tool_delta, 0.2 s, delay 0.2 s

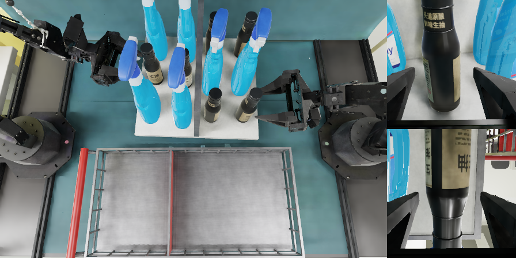R 174 543 222, -94 33 0, 0 1 -100, 58. L -169 558 354, 98 1 -21, -21 3 -98, 58. Camera 688, 0 96 28, 100 0 0

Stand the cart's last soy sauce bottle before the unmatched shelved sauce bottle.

R500500485500501500501 L500500500500500500501
